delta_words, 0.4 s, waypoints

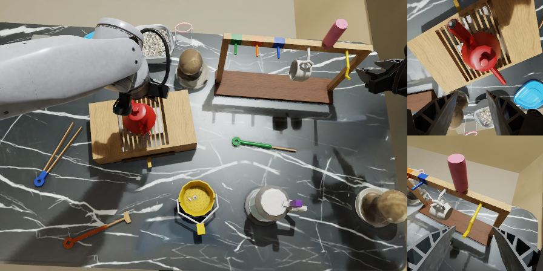R 391 576 346, -25 70 66, 94 0 35, 49. L -114 663 319, 5 98 21, -96 -1 27, 38. Camera 854, 4 95 30, 100 -4 0

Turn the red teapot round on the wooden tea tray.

R right 0 tipaway 0 open 1 L left 39 down 14 away 28 tipnear 7 ccw 25 close 1
